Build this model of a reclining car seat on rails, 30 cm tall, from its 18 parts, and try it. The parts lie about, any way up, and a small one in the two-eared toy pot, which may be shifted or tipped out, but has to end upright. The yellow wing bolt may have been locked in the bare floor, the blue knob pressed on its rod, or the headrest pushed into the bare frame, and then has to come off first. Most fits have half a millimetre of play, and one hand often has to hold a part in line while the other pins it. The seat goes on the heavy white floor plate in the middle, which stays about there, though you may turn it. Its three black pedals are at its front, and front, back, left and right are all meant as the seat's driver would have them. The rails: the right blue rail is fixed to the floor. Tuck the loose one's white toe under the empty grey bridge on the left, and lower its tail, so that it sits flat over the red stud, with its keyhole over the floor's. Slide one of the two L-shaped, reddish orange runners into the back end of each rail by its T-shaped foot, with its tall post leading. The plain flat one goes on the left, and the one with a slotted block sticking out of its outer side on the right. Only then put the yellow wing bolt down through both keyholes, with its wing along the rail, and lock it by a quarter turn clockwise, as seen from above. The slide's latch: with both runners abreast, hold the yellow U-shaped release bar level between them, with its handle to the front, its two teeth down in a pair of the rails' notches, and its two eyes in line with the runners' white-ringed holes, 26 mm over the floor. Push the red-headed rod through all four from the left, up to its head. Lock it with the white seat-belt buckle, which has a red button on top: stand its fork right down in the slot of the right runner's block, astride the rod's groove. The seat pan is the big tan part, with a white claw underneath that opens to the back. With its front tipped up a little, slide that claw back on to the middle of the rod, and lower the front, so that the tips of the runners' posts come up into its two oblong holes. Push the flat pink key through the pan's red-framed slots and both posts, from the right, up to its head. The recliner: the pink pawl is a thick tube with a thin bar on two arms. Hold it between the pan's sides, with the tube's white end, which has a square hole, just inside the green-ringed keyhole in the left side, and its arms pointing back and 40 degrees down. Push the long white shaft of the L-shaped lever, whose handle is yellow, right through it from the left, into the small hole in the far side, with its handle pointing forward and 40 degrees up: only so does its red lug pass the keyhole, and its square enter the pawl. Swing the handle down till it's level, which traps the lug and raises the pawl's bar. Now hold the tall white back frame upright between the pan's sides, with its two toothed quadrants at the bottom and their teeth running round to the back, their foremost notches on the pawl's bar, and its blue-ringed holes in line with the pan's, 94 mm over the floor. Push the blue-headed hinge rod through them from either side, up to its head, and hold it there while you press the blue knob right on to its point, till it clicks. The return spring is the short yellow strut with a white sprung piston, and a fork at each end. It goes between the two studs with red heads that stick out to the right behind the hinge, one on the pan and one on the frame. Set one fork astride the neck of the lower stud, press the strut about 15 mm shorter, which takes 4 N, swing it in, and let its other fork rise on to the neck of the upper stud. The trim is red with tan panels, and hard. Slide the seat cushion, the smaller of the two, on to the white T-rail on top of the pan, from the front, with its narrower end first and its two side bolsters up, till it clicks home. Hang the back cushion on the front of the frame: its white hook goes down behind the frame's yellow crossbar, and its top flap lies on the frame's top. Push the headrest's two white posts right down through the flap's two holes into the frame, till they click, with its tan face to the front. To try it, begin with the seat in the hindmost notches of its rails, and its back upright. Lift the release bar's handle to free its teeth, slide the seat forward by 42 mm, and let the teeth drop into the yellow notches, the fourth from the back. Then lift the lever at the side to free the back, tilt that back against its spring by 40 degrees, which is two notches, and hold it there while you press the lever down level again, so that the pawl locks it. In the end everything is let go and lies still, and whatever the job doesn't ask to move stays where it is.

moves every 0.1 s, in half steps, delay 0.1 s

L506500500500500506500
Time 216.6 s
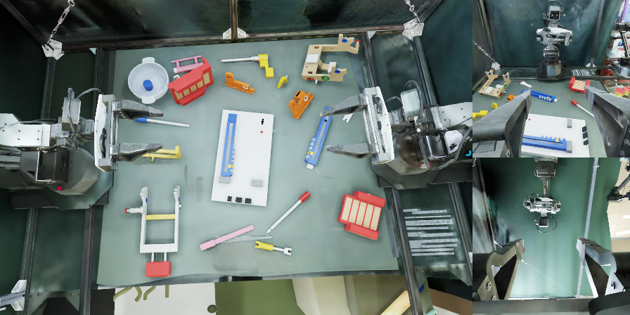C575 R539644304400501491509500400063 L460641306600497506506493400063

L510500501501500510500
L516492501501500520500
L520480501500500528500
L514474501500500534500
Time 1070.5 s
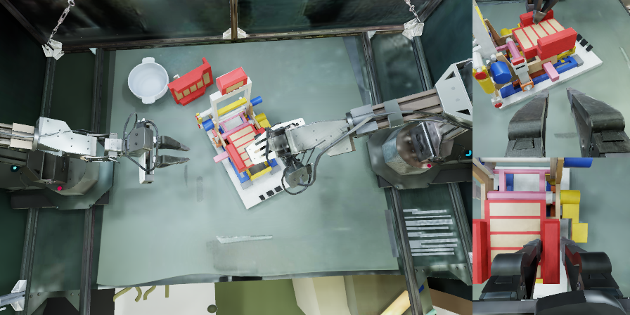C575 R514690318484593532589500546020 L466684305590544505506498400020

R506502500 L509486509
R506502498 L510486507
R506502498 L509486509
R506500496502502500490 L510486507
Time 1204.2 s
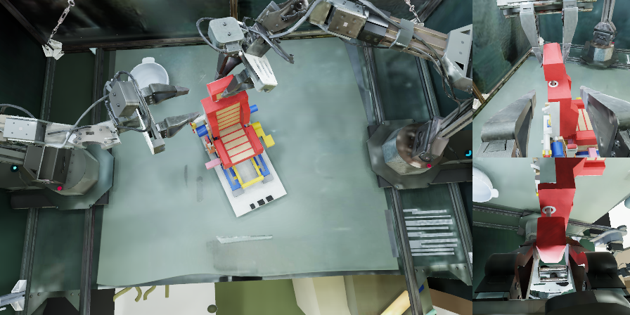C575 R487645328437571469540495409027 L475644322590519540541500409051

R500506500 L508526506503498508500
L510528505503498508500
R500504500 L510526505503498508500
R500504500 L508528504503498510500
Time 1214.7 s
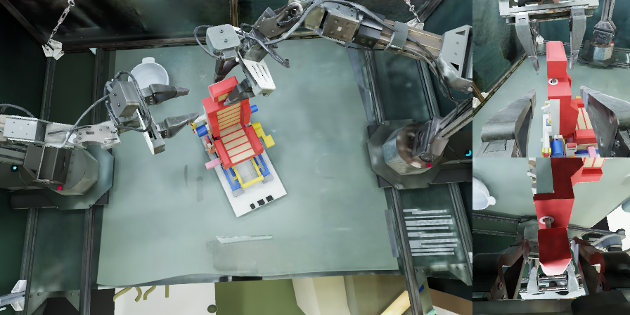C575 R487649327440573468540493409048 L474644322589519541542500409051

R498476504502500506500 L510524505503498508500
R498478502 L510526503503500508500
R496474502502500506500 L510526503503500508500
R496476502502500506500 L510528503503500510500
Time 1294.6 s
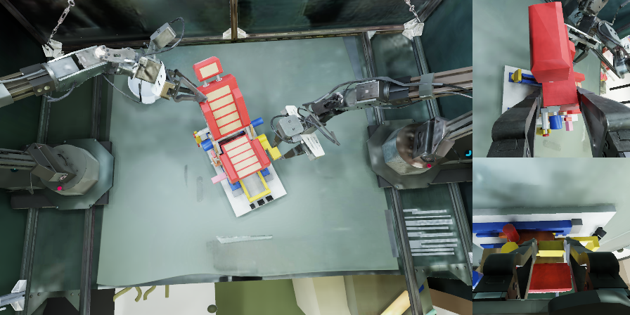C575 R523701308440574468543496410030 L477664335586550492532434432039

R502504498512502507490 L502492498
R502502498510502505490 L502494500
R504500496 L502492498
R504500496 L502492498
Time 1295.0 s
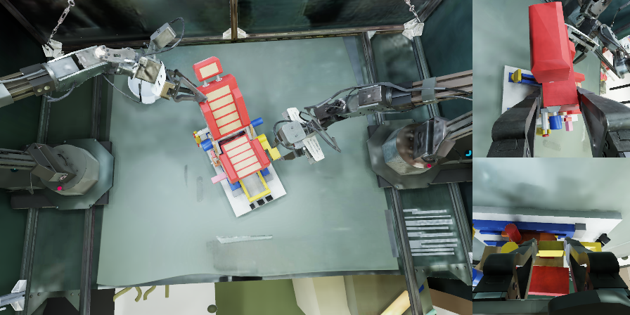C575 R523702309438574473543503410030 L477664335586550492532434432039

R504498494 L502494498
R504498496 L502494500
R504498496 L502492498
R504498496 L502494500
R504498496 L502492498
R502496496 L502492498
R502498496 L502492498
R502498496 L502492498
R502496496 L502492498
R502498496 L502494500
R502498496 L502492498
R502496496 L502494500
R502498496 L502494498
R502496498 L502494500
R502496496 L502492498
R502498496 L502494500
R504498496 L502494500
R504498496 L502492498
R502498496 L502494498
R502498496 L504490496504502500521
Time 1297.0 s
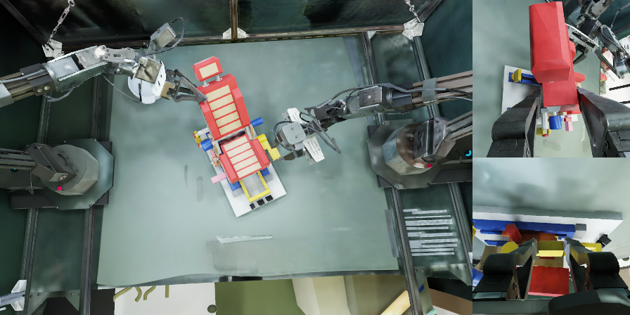C575 R523702309438574474543504410030 L477664335586550492532434432039

R504498496 L502484496506500500521
R502496496 L504484496504500498512
R502496496 L506482498
R502496496 L506484498
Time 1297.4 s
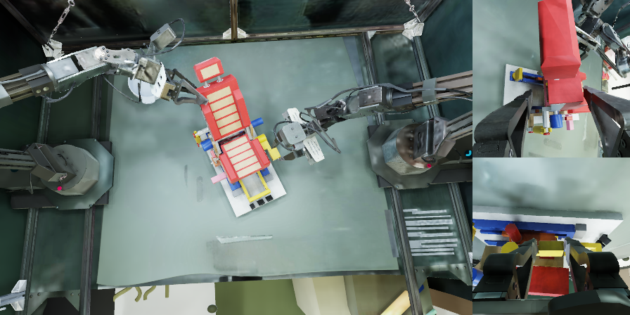C575 R523702309438574474543504410030 L477665335585552492533435431059

R502496496 L504486500
R504498498 L506484498
R504498496 L506484498
R502496498 L506486496
R502498498 L504486498
R502498496 L506484500
L506484498
R502496498 L504486498
R502498496 L506484498
R502498496 L506484500
R502498496 L506484500
L504486498
R502498496 L504486498
R502498496 L506484498
L504486498
L506484500
L506484500
L504484498
R500498500500498500523 L500482498
R500496500500500500523 L498478498
R498496500500500500518 L492470500
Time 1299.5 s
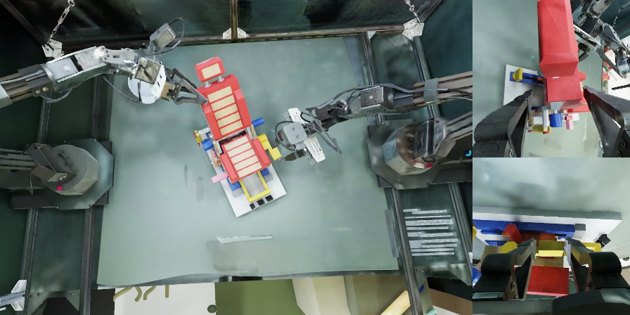C575 R523701308438574474542504409049 L476664334585552492533436431059

R498500500 L486466503
L480462507
L477458509
R504496502 L469452508
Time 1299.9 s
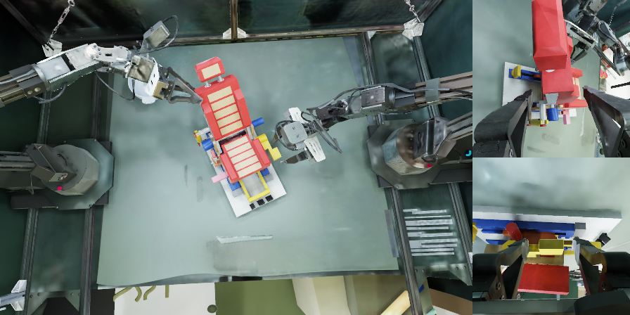C575 R523701309438574474542504409051 L473661334585552492533435431059

R508492502 L463446510
R514482505 L456448503
R522480507 L450450495
R527468512 L447456481
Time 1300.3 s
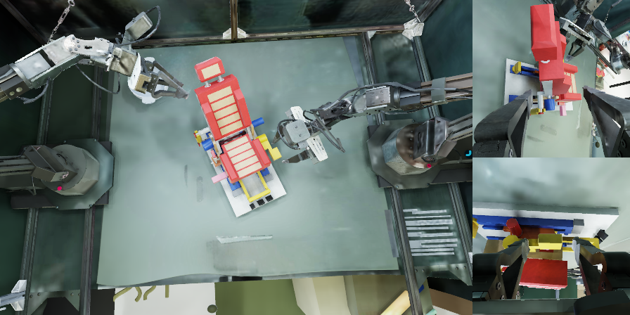C575 R525698309437573474542504409051 L465653334586551492532435431059

R529460514 L444466470
R533450514 L450478469
R537442514 L460486473
R537434516 L477494485
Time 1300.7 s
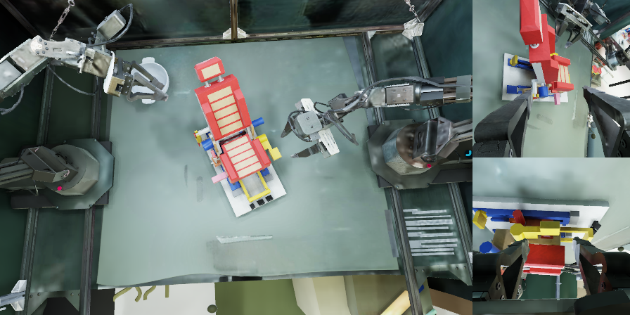C575 R531689310438574474542503409051 L456648329586550493531436430059

R531430518502496500500 L490500495
R515450515
R509456513
R507456510
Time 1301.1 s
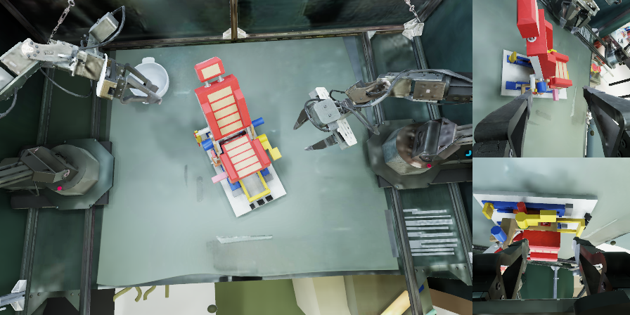C575 R536679312438574473543503410051 L455648328586550493531436430059

R507454512
R503458514
R499472512
R497476510
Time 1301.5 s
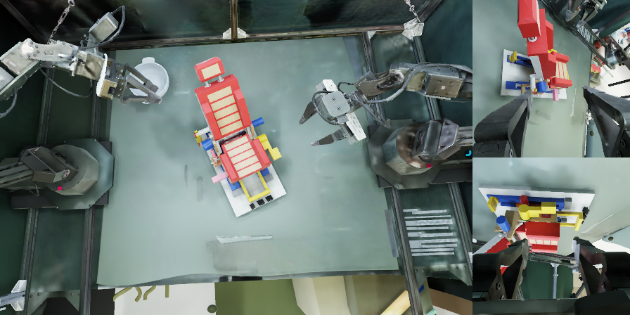C575 R538673313438574473543504410051 L455648328586550493532436430059

R497478510
R498478508
R495478510
R495480510
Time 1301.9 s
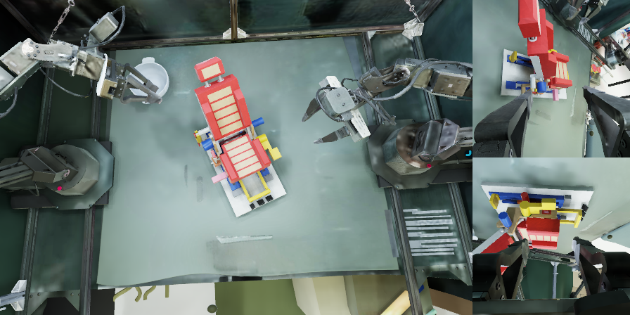C575 R539670313438574473544504410051 L455648328586551493532436430059

R497480510
R495484510
R494488508
R492492507
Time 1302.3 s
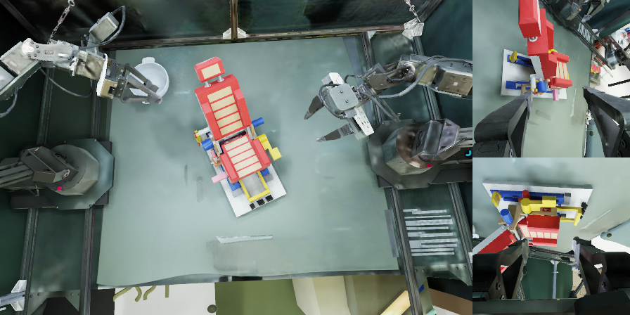C575 R540668313438574473544504410051 L455648328586551493532436430059

R492494507
R492496507
R492496507
R492496507
R492496507
R492496507
R494498506
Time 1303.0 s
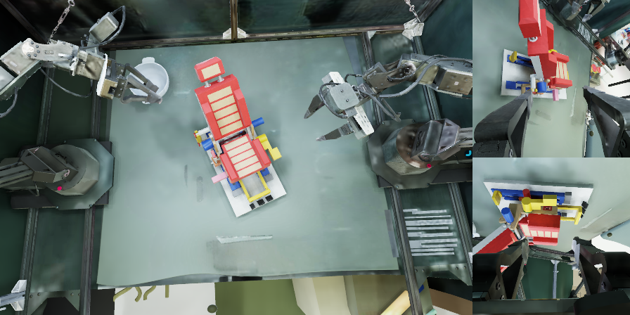C575 R539667314438574474543504410051 L455648328586551493532436430059

R496498504
hold
hold
hold
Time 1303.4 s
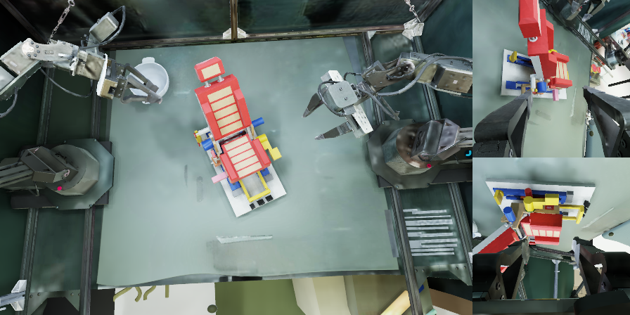C575 R539667314438574474543504410051 L455648328586551493532436430059

hold
hold
hold
hold
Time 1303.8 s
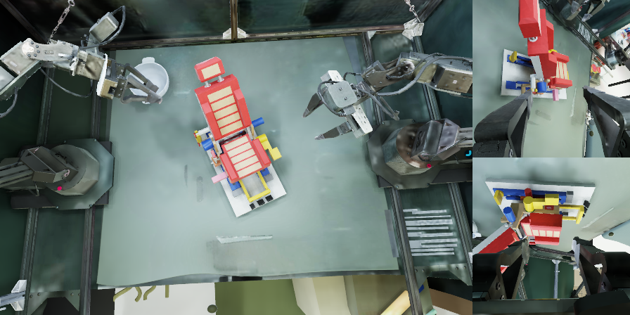C575 R539667314438574474543504410051 L455648328586551493532436430059

hold
hold
hold
hold
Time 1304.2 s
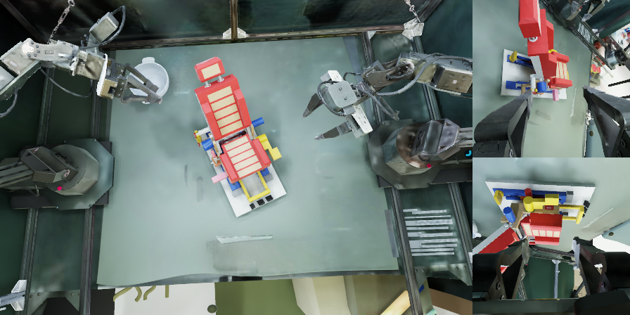C575 R539667314438574474543504410051 L455648328586551493532436430059

hold
hold
hold
hold
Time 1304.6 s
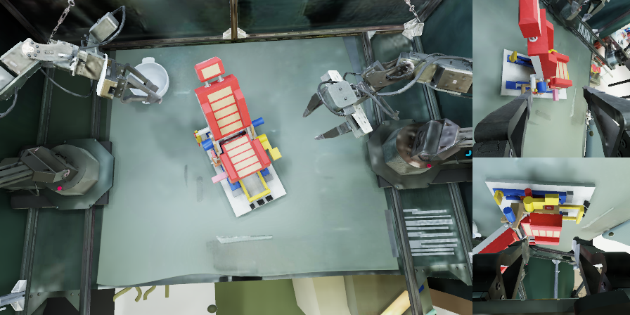C575 R539667314438574474543504410051 L455648328586551493532436430059

done
